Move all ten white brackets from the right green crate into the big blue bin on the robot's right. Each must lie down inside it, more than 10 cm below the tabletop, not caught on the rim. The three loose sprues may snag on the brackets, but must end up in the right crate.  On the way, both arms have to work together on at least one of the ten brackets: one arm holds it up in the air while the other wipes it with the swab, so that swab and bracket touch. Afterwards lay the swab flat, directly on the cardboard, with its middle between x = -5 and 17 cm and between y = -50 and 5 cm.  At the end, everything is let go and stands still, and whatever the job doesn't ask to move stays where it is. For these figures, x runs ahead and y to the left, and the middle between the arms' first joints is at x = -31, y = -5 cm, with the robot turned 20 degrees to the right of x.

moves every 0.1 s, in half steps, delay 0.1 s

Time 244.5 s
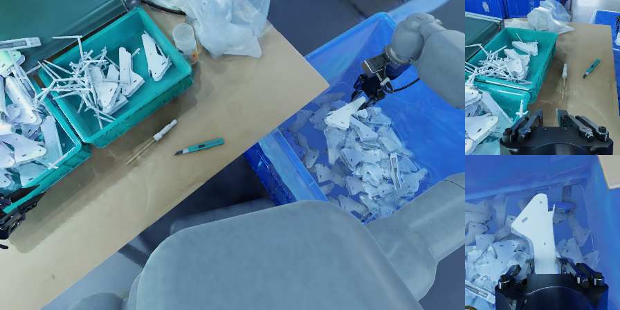C577 R602734343490598485461510591033e624612281 L401669271542564564583501444021e410572157

R548618470498526487490e500556513
R530602481501518492490
R524592487500512494490
R512572496499508496490
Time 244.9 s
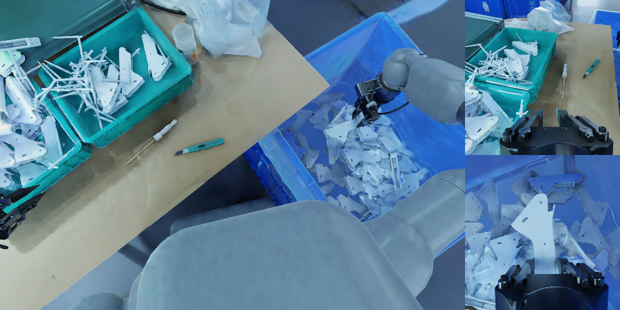C577 R610755338495599486476512596033e623620285 L401669271542564564583501444021e410572157

R511560498
R506542502e492530512
R504528501e497524503
R502512501
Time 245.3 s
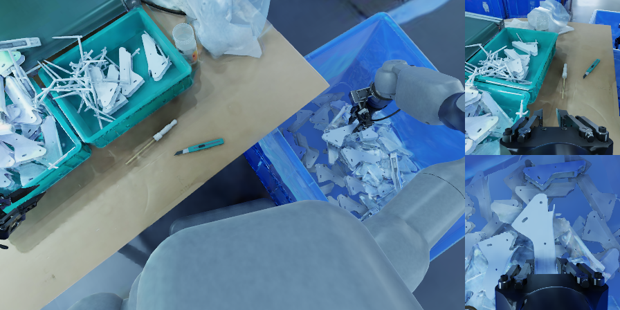C577 R611769337496599486479513597033e619627290 L401669271542564564583501444021e410572157

hold
R499500504
hold
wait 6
R500498500500500500516
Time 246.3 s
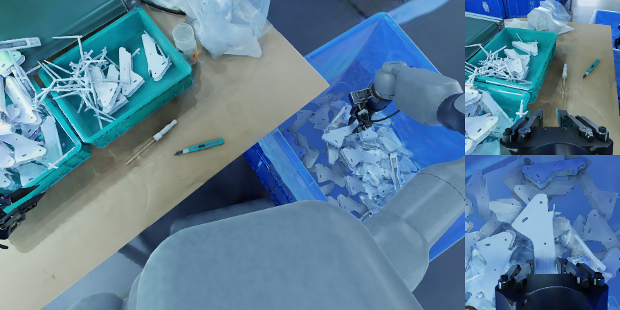C577 R611770337496599486479513597033e619628290 L401669271542564564583501444021e410572157

R500498500500500500516
R500498500500500500513
R500496500
R499484502
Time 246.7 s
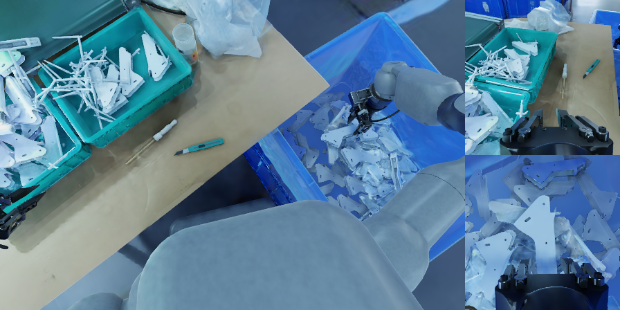C577 R611769338496599486479513597047e619628290 L401669271542564564583501444021e410572157

R501474503
R499448504500498500500
R495428502501494498500
R468404500501478496500
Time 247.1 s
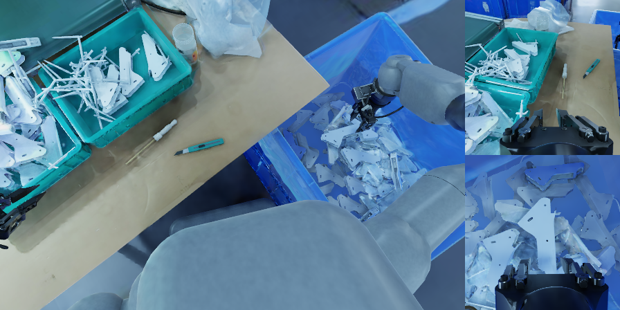C577 R612763338497599485478514597048e621625288 L401669271542564564583501444021e410572157

R444390489500464494500e534472450
R423382484500456494500e532480452
R417380482500452494500
R412378484503448492500
